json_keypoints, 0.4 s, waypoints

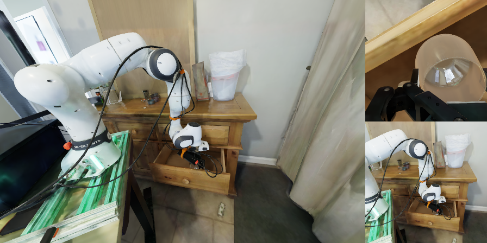R 450 42 -365, -3 0 -100, -47 88 2, 78. Camera 247 -493 299, 24 86 -46, 94 -32 -10
{"arm": {"points": [454.1, 41.9, -245.0, 473.4, -0.9, -365.8, 427.2, 85.6, -364.0]}}

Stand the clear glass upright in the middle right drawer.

{"arm": {"points": [448.4, 42.1, -266.8, 461.6, 16.4, -386.9, 433.6, 67.5, -386.8]}}
